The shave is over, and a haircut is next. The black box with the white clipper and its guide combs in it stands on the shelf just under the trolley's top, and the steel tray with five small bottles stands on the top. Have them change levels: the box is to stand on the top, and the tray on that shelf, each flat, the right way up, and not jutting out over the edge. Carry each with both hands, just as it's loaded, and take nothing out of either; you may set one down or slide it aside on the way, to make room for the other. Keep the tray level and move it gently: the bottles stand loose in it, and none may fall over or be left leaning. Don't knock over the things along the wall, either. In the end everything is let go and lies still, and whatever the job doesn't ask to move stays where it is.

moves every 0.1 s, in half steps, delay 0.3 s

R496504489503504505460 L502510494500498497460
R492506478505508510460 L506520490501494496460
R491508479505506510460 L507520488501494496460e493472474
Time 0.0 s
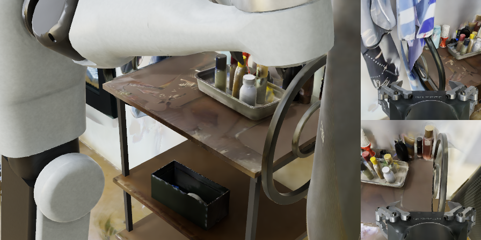C531 R545619503539582542573500432102e526544381 L419618617579557523529499404102e309586525

R491506479505506510475 L510518485501496496475e491458479
R491508477505508512487e477538468 L506526484500496497487
R489510475505508512494 L508526481498494496495
R489510475507508511500 L510524482498494496500e498482477
R490508481505508510500 L509516486e495472488
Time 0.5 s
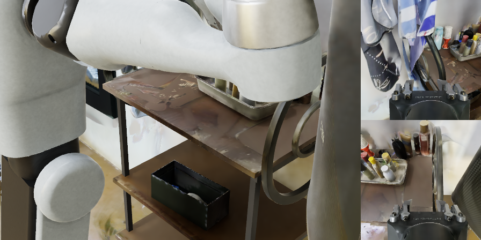C531 R544621498535583543569508428052e523551375 L420622615579554528533499406051e308583521

R490508481507508511500 L507522485498496499500
R490510478507506511500 L509524486500494497500
R488514477508508512500 L511524481498494496500
R488512477508508512500 L511522483498494496500e500488484
R489510483507506511500 L510516488e498484493
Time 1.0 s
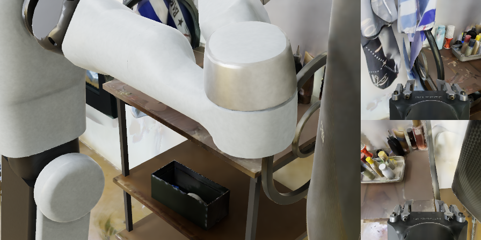C531 R542623492530584544563518424049e516563368 L421628612579552531538498408049e308581516

R492508485508506509500 L507520485497496497500
R490512481508508509500 L509522486497494497500
R487516478509508511500 L511524483497492497500
R486516480511508512500 L513522485497494497500
R490512484508506509500e456528484 L510516485497496497500e501498496
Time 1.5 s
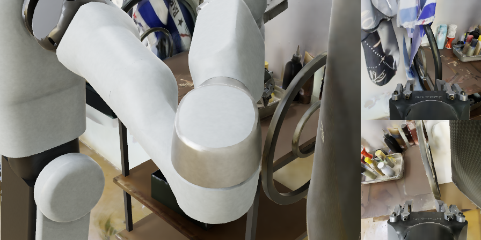C531 R540626487525584548555528422049e507579362 L423634609579551535543495410049e308580513

R490514484506506508500e456512484 L509516489497496497500
R490518481508506509500 L510522485494494498500
R487520481509508511500 L511524483493492499500
R491522477509508511500 L511522483496494499500
R491516482506506508500e456474478 L512514486497496497500
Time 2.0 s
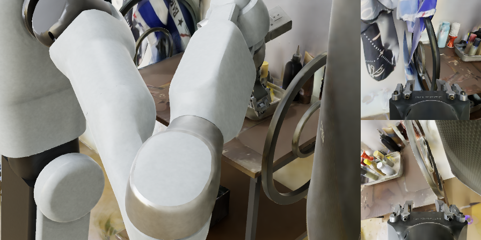C531 R537629483522582552549537421049e496590359 L425639607578551537547492412049e309581510

R491522479504506508500 L509516489496494499500
R490522484509508508500 L510518488494494500500
R490526481511508509500 L513522485493494499500
R488526480509508511500e450474484 L513520485493494499500e499500507
R491522482506506508500e465472489 L512516486494496500500e498494509
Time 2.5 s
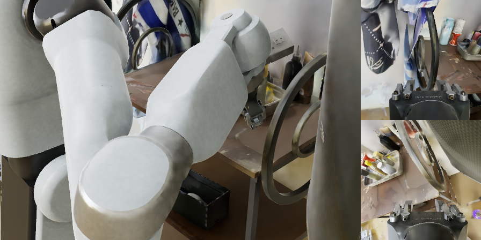C531 R534634479518579559540548422049e482588354 L426645604575552540553488416049e309583509

R493524484505506507500 L513516485494496500500
R493526486508506506500 L511520483492494501500
R490528487509508508500 L514520483492494501500
R488528487511508509500e471464491 L513520485494494500500
R489524488509506508500e485448490 L513516488494496500500e496494517
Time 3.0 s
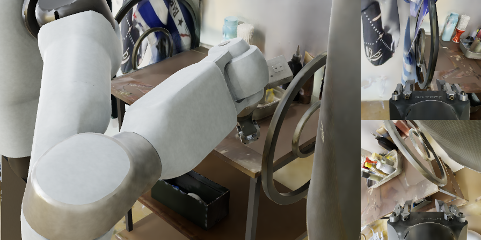C531 R532639476516575564533557425049e471584351 L428650601573555541558483420049e309584510

R489530485505504507500 L512516486492494501500e495492525
R492530491506504505500 L511520483493494502500
R491532492508506506500e495468496 L513522482492496504500
R491530492508506506500e502456494 L516518484490496502500
R488532490505504507500 L513514488493496502500e497498529
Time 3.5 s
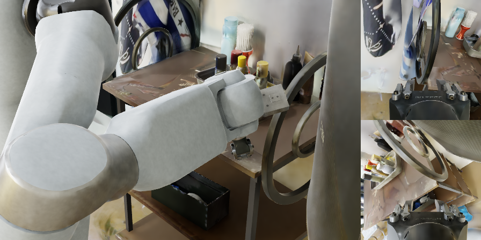C531 R529645474515570570526565429049e464579350 L431656598569559542563479425049e309585513

R490530494505504504500 L514516486493494502500e496492533
R491530495505506504500e508478499 L513520482492494504500
R490530497506506505500e514476499 L514518483490496502500
R487534497506504505500 L514516486490496502500e500504534
R490530497505504504500 L513516488493494502500e499496541
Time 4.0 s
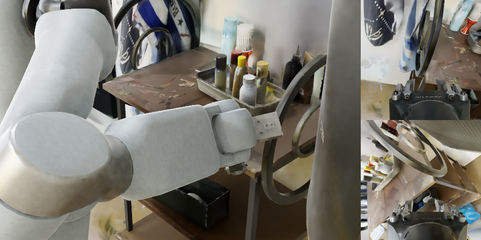C531 R527651473516565574521571433049e463574349 L433661595565564541568476431049e309586518

R490530499503504503500 L513516485492496504500
R492528504504502501500 L511520481490496505500
R490530505506502502500 L514516486492494504500
R493530502505504504500 L515516482492494504500e504504548
R492528501 L514514486492496504500e504496558
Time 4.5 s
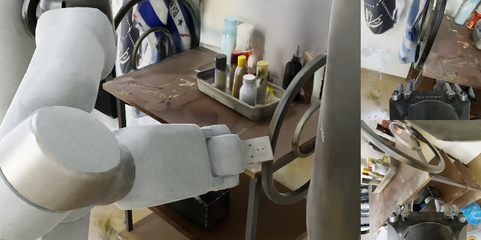C531 R525658473517562576516575436049e465572349 L435667591560570539572473437049e310588525

R493526505502502501500 L511516483490498505500
R494528508503504500500 L512518486492496506500
R491530508 L514518486492494506500
R491530508502502501500 L516516484490494505500e514512551
R494526508 L514512486492496504500e512502554
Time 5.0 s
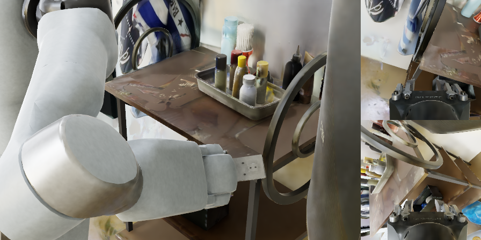C531 R523665474519560578513577438049e469574349 L437671588555575536577471443048e311591535

R494526508500502503500 L512514486493496505500
R494526510 L512518486492494506500
R494528510499502502500 L514518486492496506500
R494528510497504500500 L513518488492496506500e524524543
R494526510 L510516488492494506500e522520539
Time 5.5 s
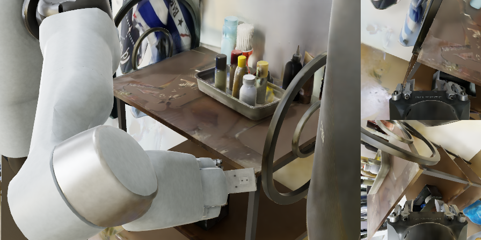C531 R521672476520559578511578439049e474577350 L440676584548581533582472450048e315596544

R493524512497500500500 L509516489494496508500
R495526512496502499500 L512516486494496508500
R496526515496502499500e514526509 L513518488494494508500
R493526515496500502500 L513518488492494509500
R497522513496502502500 L512516489494496508500
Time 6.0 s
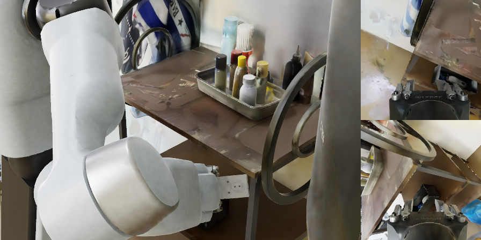C531 R520678479522560577509577437049e479581352 L442681580541586529586474456048e321603553

R498522514494502500500 L512514489495496506500
R496522517494500500500 L510518485494494508500
R497522519493500499500 L513518485495494509500
R499522517493502499500 L514520486495496509500
R497518519 L513518485494496508500e536526522
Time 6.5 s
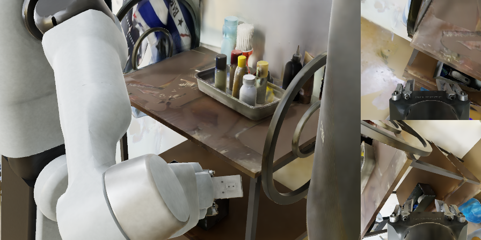C531 R519685482522564573507574433049e482587354 L444685577533591526590478462048e329612558

R497520519496502499500 L510518488495496509500e536520528
R499524517490502499500 L511518491497496510500
R498520521490500499500 L513518488497496510500
R498518524493500499500 L514518483496496507500e540522521
R498516521494500500500 L513518485496498507500e535510530
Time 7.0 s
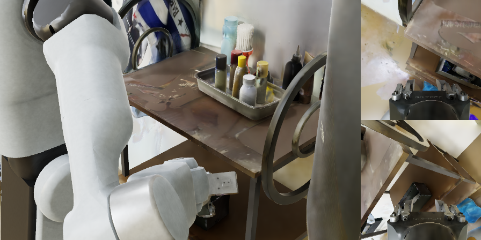C531 R518691486523569569507569428049e482596357 L447690573524594523593484466048e338621562

R496518520493500499500 L509518489499498510500
R498518521491498498500 L512520489501498508500
R495520525493498499500 L516520484499498507500e544480569
R501520524493500499500 L511520491501498508500e553462589
R498518521493500499500 L508518496504500508500
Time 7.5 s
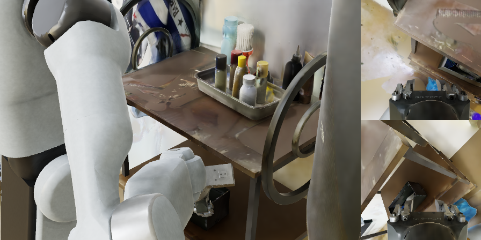C531 R518695490524574563507563423049e482606360 L449694570516596521595491469048e347627565

R499516523494498498500 L509520492505502507500
R498518524494496498500 L511520493503500505500
R499520523493498496500 L511520493503500505500
R501520524493498496500 L512520495506500505500e555482541
R496518523494498498500 L510520495506502505500
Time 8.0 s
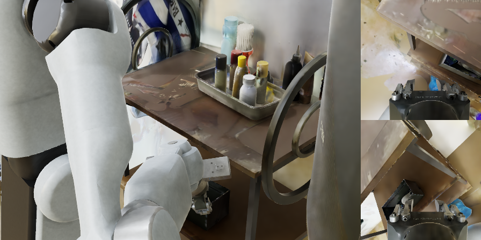C531 R517701496524578558510557419049e481617367 L453699566510597522595497470048e361622582

R499516523494496498500 L510520498506502502500
R498518524494496498500 L514522496506502500500
R502518525495496496500 L515522494506502500500e529504506
R497520526495496496500 L517522496506502500500e532500509
R498518521495496496500 L517520499507504498500
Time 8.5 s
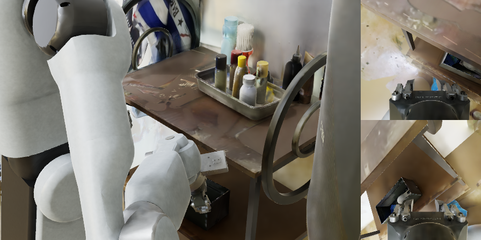C531 R517706501525581553513551415049e481625374 L456704564508596526595501470048e371620588

R496518523495496496500 L514522499507504495500
R500518521497494495500 L514522499505504494500
R498518524497494495500 L513524498505504494500e510500503
R499520523497494495500 L513524498505504494500e513500503
R498518524498494496500 L514520502505504494500
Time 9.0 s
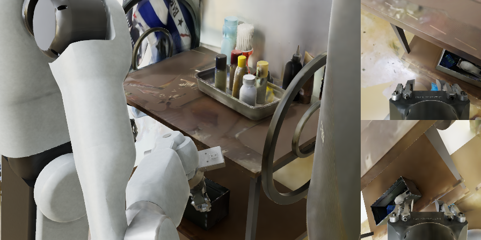C531 R517710507527582551519547414049e481632380 L460709564511594532594500467048e376622588

R499518523498494496500 L515520504506504492500
R498518524498494493500 L515522504505504491500
R498520524498494493500 L510524501503504490500
R497520526500494494500 L512522505503504490500
R499516523500494494500 L506522505504504493500
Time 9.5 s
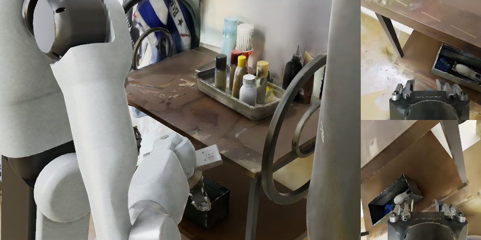C531 R517714512528582550526544414049e482636386 L464714564519591536593495463048e377623588

R498518521500494494500 L508522509505504491500
R499518523501492493500 L506522508503504490500
R498520524501492493500 L505524510502504488500
R499520523501492493500 L507522511502504488500
R499518523502494494500 L505520510502504491500
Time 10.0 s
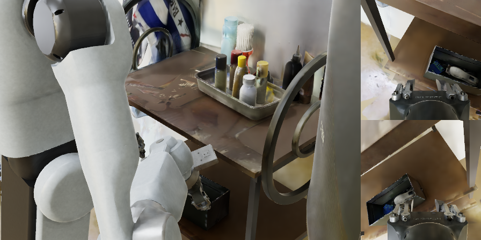C531 R517718518530580551532542415049e482639391 L468718565528588538591488460048e375623586

R500518521502494494500 L505518510503504490500
R499516520502494494500 L507518511502502488500
R500516518502494494500 L502520510501502490500
R500516518502494494500 L504516511502502491500
R499514517501494493500 L502516510501502493500
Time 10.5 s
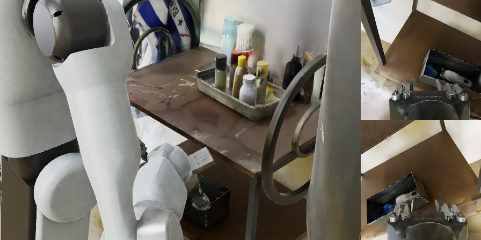C531 R517723523531578555540541418049e483641395 L472723567540584538587479456048e372623586

R498512514502494494500 L502514507500504494500
R500508513 L499512507501502496500
R502510510500498497500 L499510507501502496500
R500506513501496496500 L502510504500502494500
R497508513503496497500 L500510506500500494500
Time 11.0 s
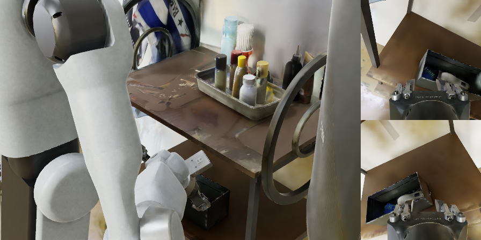C531 R517726528532575558547540422049e484643398 L474726569548580537584471453048e370623585

R499508510503496497500 L499510507501500496500
R501506508 L500508506501502496500e486506488
R501506508501498496500 L502508504e485506487
R499506510 L500508503500500497500
R497508510501496498500 L506506502500502494500
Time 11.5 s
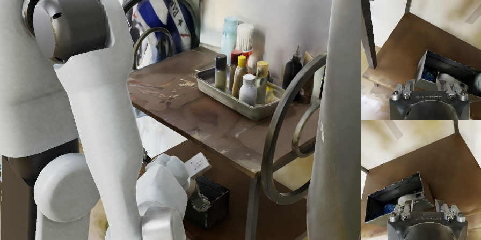C531 R517728530533573560551540424049e484643399 L475728570552577537582467452048e368623585

R499504510503496497500 L505506504500502494500
R502506510 L502508507
R498508509501498496500 L502508507501500496500
R499506510501496496500 L502506504500502494500
R498506509501496498500 L502508501498502496500
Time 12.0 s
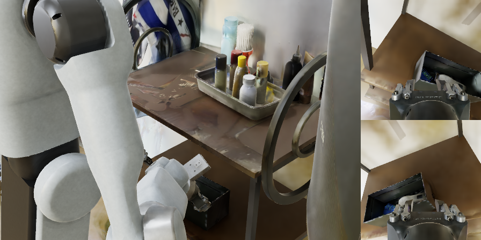C531 R517729532533571562554540426049e484644401 L476730570556575536579464451048e366624583

R502502507 L500506506e488506490
R499502504 L498504506e489506488
hold
hold
hold
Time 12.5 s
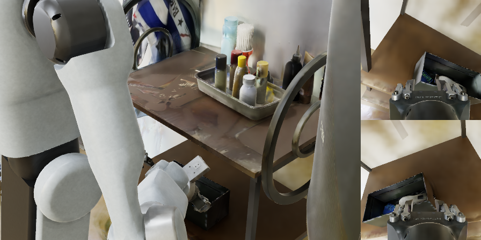C531 R517731534533570563556539427048e485644402 L476731572558573535578462450048e365624582

hold
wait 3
R506506508503500497500 L506506505501500498500
R514514514 L512514510
R512518510501502498500 L510516513503498497500
R517518511503502497500 L511514517
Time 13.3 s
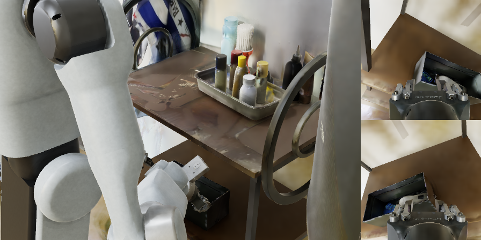C531 R517731534533570563556539427048e485644402 L476731572558573535578462450048e364624581

R514520514503500497500 L513516516504498498500
R517520514503502497500 L514518517e504518483
R517520514503502497500 L516518519503498497500e503518481
R515522513503502497500 L510518519
R515522513 L507522516
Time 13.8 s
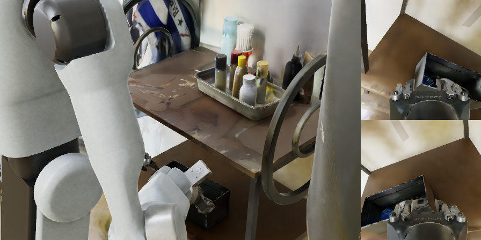C531 R520735538536567565557540428048e484646407 L480736574560571536577461450048e367627579

R512524513 L513520516
R517522514 L516520519
R517522514 L516520519
R509514508 L507512514
R506516505493498505500 L507512514497500503500
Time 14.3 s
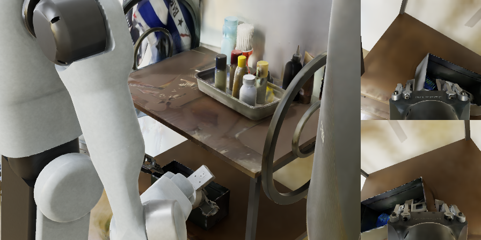C531 R524740542537565566557540428048e484648413 L483741577560571537577460450048e369631576

R506524508489496509500 L511520512495502506500
R512522513491496508500 L516520516496502505500e512510495
R511522509491496508500 L514520514494502508500e512508495
R509526508488498511500 L511524515489502509500
R508518506491498511500 L511514515488504511500
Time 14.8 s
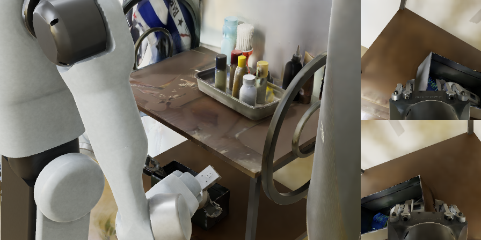C531 R526745545534569564557539428048e486649418 L485746579559573535578461450048e372632576

R507508504495498506500 L510506516488504511500
R504506498495498503500 L507502516489504509500
R501506498495500503500 L503502518492502509500
R502504501497500503460 L501500514498500506460
R500502500499500502460e512496502 L502496510502500501460
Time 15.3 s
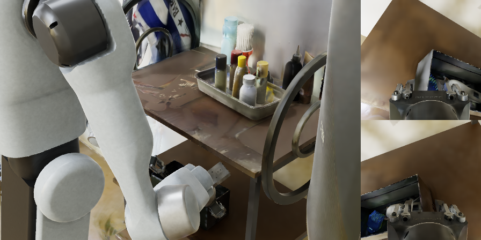C531 R527749546527576559557537427048e490649424 L488750580553582524579463452048e376633577

R501502498499500502463e511496499 L499498504500500500462
R501500498500500500481 L500498503500500500481
R501500498502500501482 L500498503500500500480
R501500498500500500482 L500498503500500500480
R495496490 L495494496
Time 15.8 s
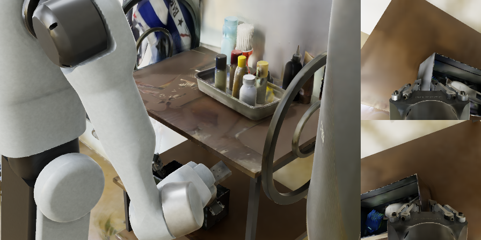C531 R527750547526577558556537426020e491649425 L488751582550584522580465452020e377632578

R487492484 L488490490
R482494477500502500490 L484492484
R481498476 L483496483
R481500476 L483498483501502498490
R481498479 L483498483
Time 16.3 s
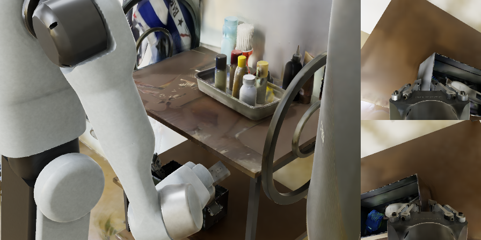C531 R526749545526577558556537426020e490649422 L486750580550584521580465452020e376631578

R483498480500502500490 L485496487
R483498480 L485496487
R481498479 L483496486500502500490e479502490
R480498478500502500490 L482498485e478502489
R480498478 L482498485
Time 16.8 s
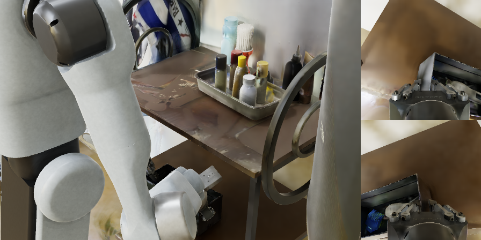C531 R521749539526578558555537425020e488648417 L482750575550584521579465451020e372631578

R483498480 L485496487
R483498480500502500490 L485496487501500498490
R481498479 L483496486
R480498478 L482498485501502498490
R481498476500502500490 L483496483
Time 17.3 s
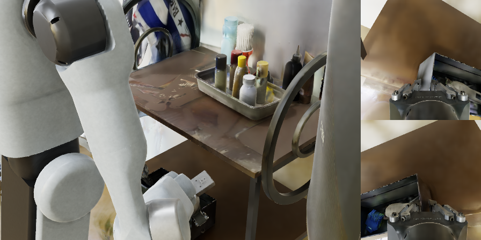C531 R516749534527578557554537424020e485648412 L477749570550584520579464450020e368631576

R481498479 L483496486
R484482463499504502490 L488480471500502503490
R487464447 L492462457
R496442434497504503490 L502442442496504502490e481496495
R501430425495504506490 L506430431495504503490e482498493
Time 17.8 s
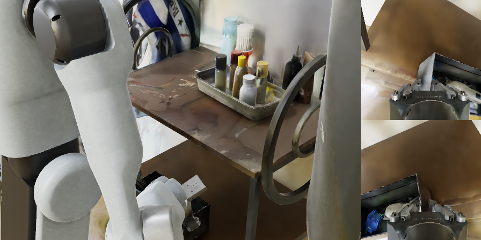C531 R511748528527578556553537424020e483646405 L473749565551584519578465449020e365630576

R508420426496504505490 L513420432495504503490
R511416425496504505490 L517416433495504503490
R514414431496504505490 L519414437495502503490
R520408436497502503490 L523410441497502503490e506516484
R526404444496502502490 L527404447497500503490e511522478
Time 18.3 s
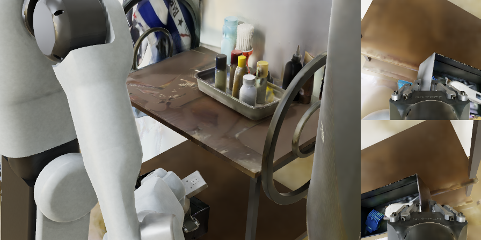C531 R509733511525581552549536420020e485636388 L473734549547587514578466447020e363629575

R528400448496500502490 L528402451496498502490
R531398450497500503490 L532400453496500502490
R534398450497500503490 L533400455496500502490
R534394460497500500490 L532396462497498500490e543536471
R530392465497500500490 L529394469499498502490e550536469
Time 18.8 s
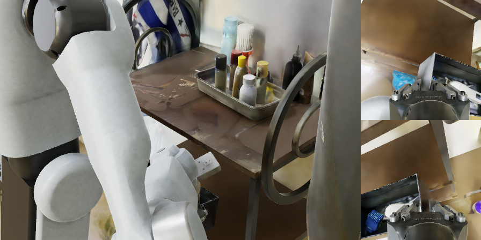C531 R513711495522585548545535418020e492618372 L477712533543590509579468447020e367633572

R524388481497500500490 L523390485497500503490
R521386497497498500490e536426491 L521388500
R521382510498498499490e531438497 L521384512498498499490
R516382516500500500490 L513380522502500501490e658300672
R515386523 L514384527e614324609
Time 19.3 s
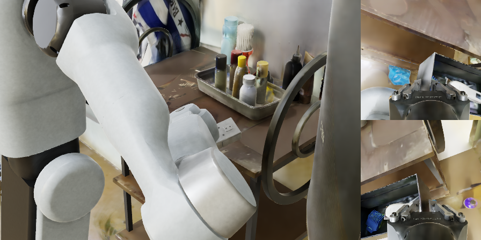C531 R519686485519587545543534416020e503594364 L483686524539592505580469449020e381636571

R519392524500498497490 L520392530504500498490
R517424520 L515426523
R517450520 L515452523
R508478512 L507480514e502464513
R506492505 L504492508e501478508
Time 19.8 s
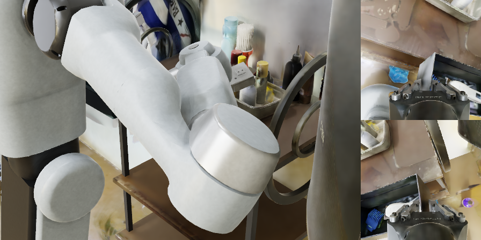C531 R522659489517589543543533416020e510584365 L486660527537593504581469449020e410601601

L499500504
hold
hold
hold
hold
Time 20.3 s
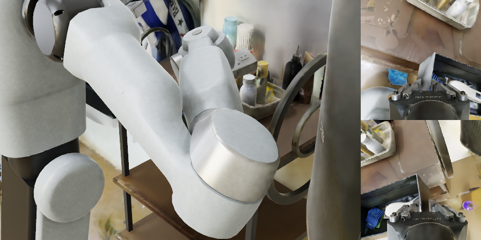C531 R524655491518588544544533416019e511588367 L488655529538592504580469449020e411594604

hold
R505500510 L504502514
R509502521503502497490 L511502525503500497490
R510502519 L509502523e490464512
R509502518 L508504522501500498490e493456515
R512502523503502497490 L511502527503500497490
R512502529504502495490 L514502533505500497490
R512504526504502495490 L513504532505500497490e487470510
R510502519e510512513 L511502525e492466509
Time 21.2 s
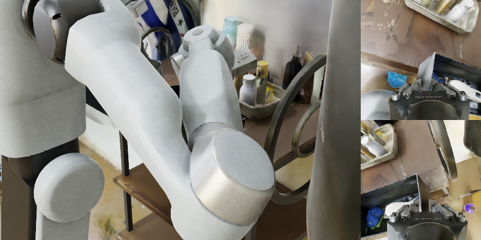C531 R525655495519587545544533417019e511596370 L489656533540591505579468448020e409589606

R507502519e513508516 L508502525
R512502523503502497490 L512502529503500497490
R512502526504502495490 L513504532504500495490
R509502526 L513504532e482480506
R507502519501502498490 L509504523503500497490e490478505
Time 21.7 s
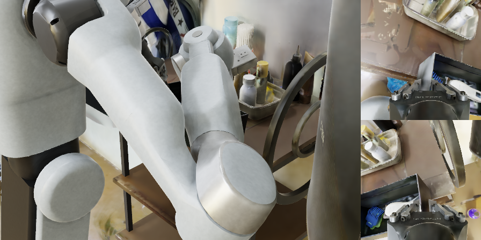C531 R527656500522586547544534417019e512604375 L492656539542590507578468446020e405584608

R510502522504502498490e510508513 L511502527
R509504523504502498490e511506515 L510502529503500497490
R512502526504502495490 L514502533504500495490
R512502526504502495490 L514504533
R507502519 L509502526504498498490
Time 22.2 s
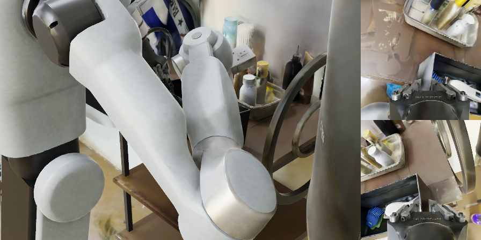C531 R529657506525584548544535417019e513610380 L494657545545589508576467445020e401581609

R509500521503502497490 L509502526503498497490
R511500525 L512502529503500497490
R511502527503502497490e513510524 L513504532503500497490
R512502526504502495490e514506520 L514504533504500495490
R507502519 L509502526
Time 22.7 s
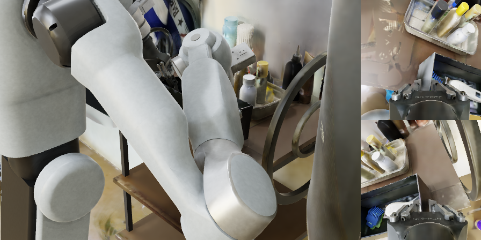C531 R532657512528582550544535418019e514614384 L497658551548587510575466443020e398580609

R506502518 L508504525501500498490
R507502519503502497490 L511504525503500497490
R507502519 L509502526
R504504517e510502513 L508504522
R507502516501502498490e512498513 L509502521503498497490
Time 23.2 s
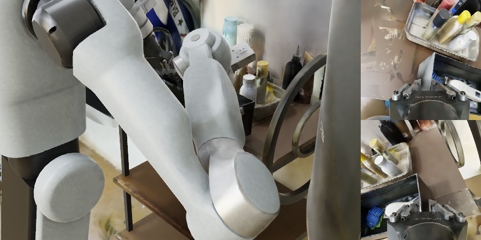C531 R534658517530580552544536418019e516617389 L500658557550586511573465442020e394579609

R507500514 L507502519
R505502512501500498490 L506502518
R504500508 L506502515
R504502508 L505504512501500498490
R504502508501502498490 L505504512
